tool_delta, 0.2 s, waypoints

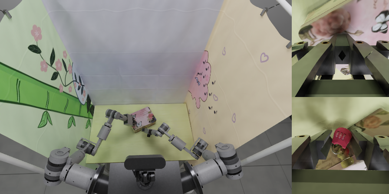R 20 1502 620, -28 85 45, -95 -32 1, 32. L -81 1445 666, 36 90 24, -8 -22 97, 0. Camera 1547, 1 83 56, 100 -1 0

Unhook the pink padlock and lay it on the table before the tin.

R500501498500503502495 L500500500500500500501
